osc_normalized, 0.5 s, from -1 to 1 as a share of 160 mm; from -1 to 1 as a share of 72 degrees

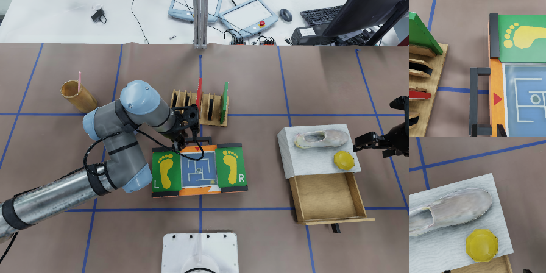R 361 -529 217, 0 0 -100, -22 -98 0, 87. L 443 51 122, 2 -27 -96, -100 -6 0, 28. Camera 191 -3 820, 35 -2 -94, -2 -100 2

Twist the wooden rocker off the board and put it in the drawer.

[0.000, 0.000, 0.000, 0.000, 0.000, 0.000, -1.00, 0.014, -0.013, -0.006, -0.007, 0.000, -0.004, 0.35]
